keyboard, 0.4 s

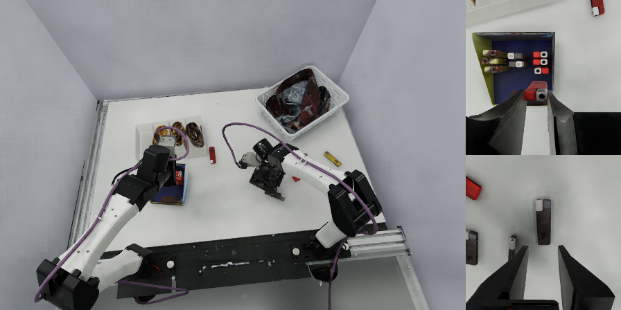R 128 927 375, -18 98 8, -42 -1 -91, 40. L -226 811 381, 5 71 70, 100 0 -7, 23. Camera 987, -1 87 48, 100 2 0

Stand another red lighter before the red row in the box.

L> a1 f1 x11
